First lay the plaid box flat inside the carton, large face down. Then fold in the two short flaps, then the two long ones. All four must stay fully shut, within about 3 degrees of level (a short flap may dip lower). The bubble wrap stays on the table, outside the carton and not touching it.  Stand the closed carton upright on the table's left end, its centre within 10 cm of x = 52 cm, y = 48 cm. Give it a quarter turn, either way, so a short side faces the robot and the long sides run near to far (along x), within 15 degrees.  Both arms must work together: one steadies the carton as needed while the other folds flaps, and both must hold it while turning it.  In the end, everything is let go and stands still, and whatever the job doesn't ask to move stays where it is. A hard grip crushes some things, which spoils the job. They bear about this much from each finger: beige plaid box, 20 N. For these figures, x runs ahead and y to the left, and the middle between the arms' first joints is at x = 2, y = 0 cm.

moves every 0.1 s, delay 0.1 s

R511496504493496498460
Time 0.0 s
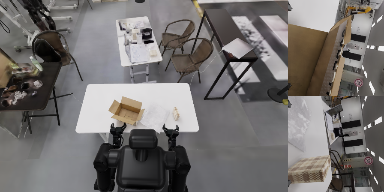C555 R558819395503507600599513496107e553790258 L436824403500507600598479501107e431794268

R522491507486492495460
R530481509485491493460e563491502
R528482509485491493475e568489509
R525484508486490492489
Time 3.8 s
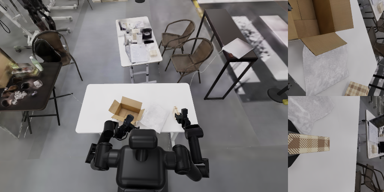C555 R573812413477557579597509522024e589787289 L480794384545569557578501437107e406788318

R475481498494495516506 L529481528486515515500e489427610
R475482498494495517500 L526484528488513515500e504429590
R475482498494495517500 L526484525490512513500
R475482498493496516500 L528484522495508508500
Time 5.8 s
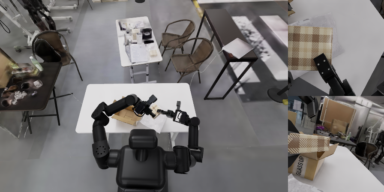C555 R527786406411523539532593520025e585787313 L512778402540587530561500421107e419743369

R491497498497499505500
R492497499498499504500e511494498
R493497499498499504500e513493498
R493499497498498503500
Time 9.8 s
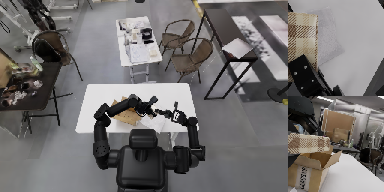C555 R522784405407515535521597515025e589785313 L517790407542586528560496420093e422747368

L501500499500500500506
R501499499501500500540
R502499498501500500540
R514500495500500499532 L487499501499498501500
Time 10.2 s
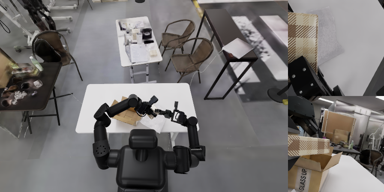C555 R522782404407514534520597516044e590784312 L517790407542586528560496420093e421747368

R525501493499501499513 L474497503498496501500
R531501494e524485489 L464498505498492503500
R531502493e526483488 L463499504497489504500
R520505496499501497500 L464502505496489504500
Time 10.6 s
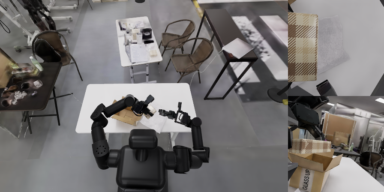C555 R530780401407512534519597517065e594782310 L506790408537588528567495426093e415746367

R508506499 L464503507496489504500
R502505501 L464504508496488504500
R502505501 L464505508497488504500
R502505501e507494499 L464507509497488504500
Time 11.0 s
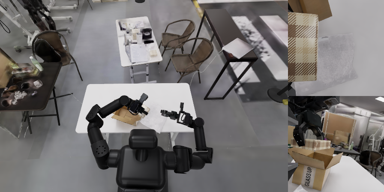C555 R533780400407513534520597516065e598779308 L492792410528592528579495438093e408745364

R502505501e508493499 L465508508496488504500
R503506501 L465511508496488504500
R502505501 L465512509496488505500
R503505502 L466514509495488505500
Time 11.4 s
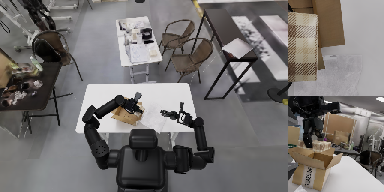C555 R533780400407513534519597516065e600778308 L479795414517595527588497453093e402745362

R502505502 L467516509496488504500
R492510503495503493500 L468518510498492502500
R481516504490505487500 L470521508498496501500e489498493
R474518501489505485500 L474524508e491500494
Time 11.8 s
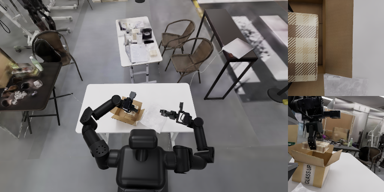C555 R530782401409520536525596511066e600778308 L466802417510596525593499464093e398745359

R474518501489505485500 L475526509
R474516501489504486500 L483530506
R474515502489504486500 L489534504
R474515502490505486500 L496536501
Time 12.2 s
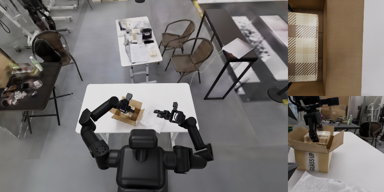C555 R519789402419546537546588491065e598778310 L458815421509597525594500465093e397748357

R474514502490505486500 L499536500
R484508501494503491500 L500522498
R486506501495502492500 L500519498
R488511503493504490500 L501520501
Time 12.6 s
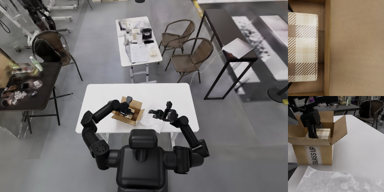C555 R511792402427559535556580480065e594780315 L458825421509597524594500465093e398752356

R484509502494503491500 L500523498
R492506502497502495500 L500514498
R494505502498502495500 L500511499
R496507503497503494500 L500511501
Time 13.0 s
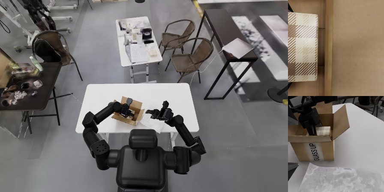C555 R506795403435569532563573472066e589782320 L458832421509597524594500465093e399754356

R494506502497502495500 L500511500
R496506503497502495500 L500509499
R497506503497502496500e500496508 L500508500
R498506502498502496500e502495508 L500508500
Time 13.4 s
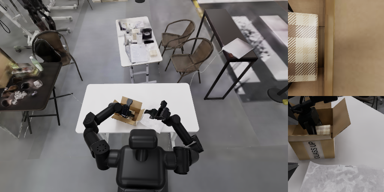C555 R502796403438573530565569468066e586782322 L458836421509597524594500465093e400756356

R499506502498502495500 L500508500
R498505502498502495500 L500508499
R500504502499501497500 L500505499
R503504502e503497503 L500501500
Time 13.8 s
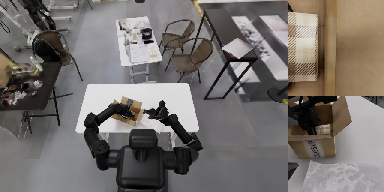C555 R501796403442576530567565466066e586781325 L458838421509597524594500465093e400757356

R504504502
R504503502
R504503502
R504503502
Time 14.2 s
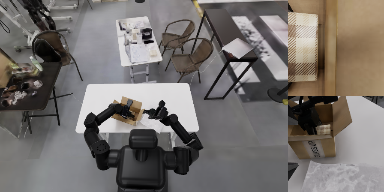C555 R500797403442576529568565466066e586781325 L458839421509597524594500466093e401757356

R504503502
R504503502
R504503502
R504503502
R502502501
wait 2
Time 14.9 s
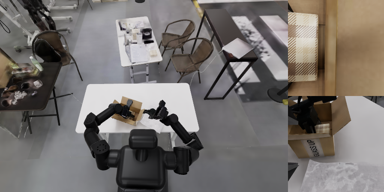C555 R501797403443576530568565465066e587781325 L458839421509597524594500466093e401757356

hold
R501501500500500500460 L500499500500500500514
R501501500500500500460 L500498500500500500514
R501500500500500500460 L500484500500500500511
R500500500500500500463 L500469500
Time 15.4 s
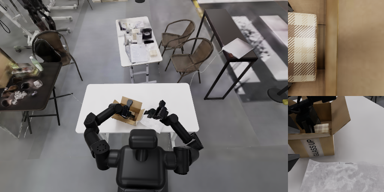C555 R501797403443576530568564465031e587780325 L458838420509597523594500465104e400756356

R500500500500500500475e507493503 L500468504
R500500500500500500489e509492504 L495470505
L490469504
L483468507
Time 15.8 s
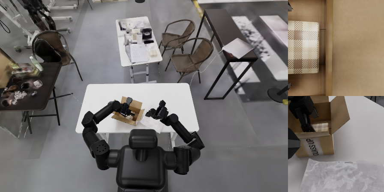C555 R502798403443577530568564465000e589779326 L457827420509597523594500465106e398752356

L480470508
L478472508
L478472508
Re506494503 L476474508
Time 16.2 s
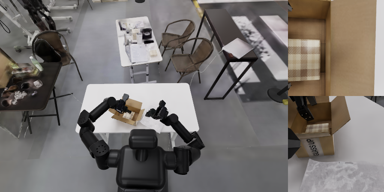C555 R502798403443577530568564465000e589778326 L449816423509597523594500465106e394747356

Re506493503 L475475509
L474477509
L472478509
L470483510
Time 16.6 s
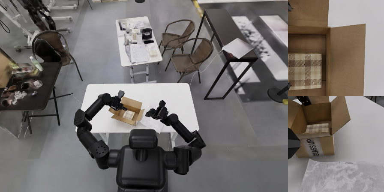C555 R501797403443577530568564465000e590777327 L438807425509597523593499464106e390741355

L471488510
R495508503 L479501508
R489516506 L485511507
R486521507 L498522504
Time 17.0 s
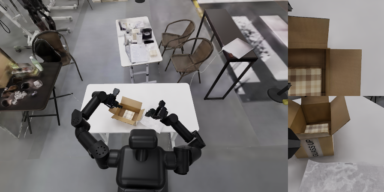C555 R500799404443576530568565465000e589777327 L430806429509597524594500465106e388739354

R486521507 L507528503
R481507509 L509519500
R475493510 L503507499e499497500
R470487513 Le497493500
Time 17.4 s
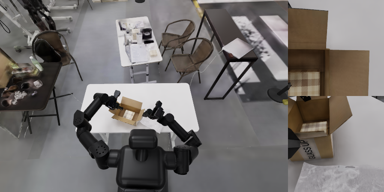C555 R493804407443577529568564465000e583779330 L431814429509597524594500465106e390742354

R470491514 L498498500
R473499518 L500498500
R475505521
R480514522
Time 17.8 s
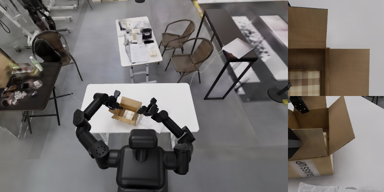C555 R482802414443576530568565465000e574779338 L431814429509597523594500465106e390740354

R482519521
R489525515
R493527510
R497522504
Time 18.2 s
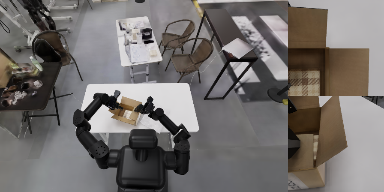C555 R476809421442576530568565466000e567777343 L431813430509597524594500465106e389740354

R499515501
R500510500e503496503 Le498494500
R500510499e504496503 Le498494500
R502509499 L510493496
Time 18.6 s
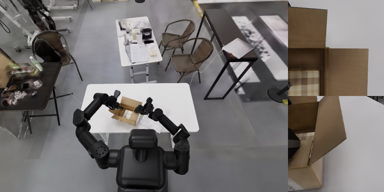C555 R474813422442575530567566466000e566777343 L431813430509597524594500466106e389740354

R503508498 L521486492
R504508498 L530486489
R504508498 L534490488
R504508498 L533501486
